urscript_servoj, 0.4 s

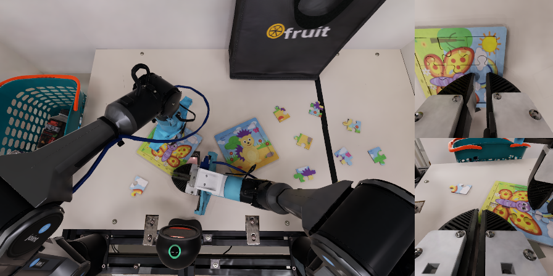R joints 41 113 -24 -37 -62 4, 194 63 21, 20 90 -38, 98 -21 1, 4. L joints -36 115 -84 1 65 -93, 317 72 18, 0 3 -100, 85 -52 -2, 16. Camera 143 -26 585, 28 1 -96, 1 -100 -1
servoj([0.7146, 1.9661, -0.4227, -0.6455, -1.0812, 0.0669]) # right
rq_move(244) # right
servoj([-0.6290, 2.0087, -1.4590, 0.0227, 1.1279, -1.6236]) # left
rq_move(210) # left

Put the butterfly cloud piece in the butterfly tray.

servoj([0.7141, 1.9885, -0.4084, -0.6483, -1.0134, 0.0655]) # right
rq_move(245) # right
servoj([-0.6326, 1.8387, -1.3127, 0.0293, 1.1205, -1.3247]) # left
rq_move(113) # left
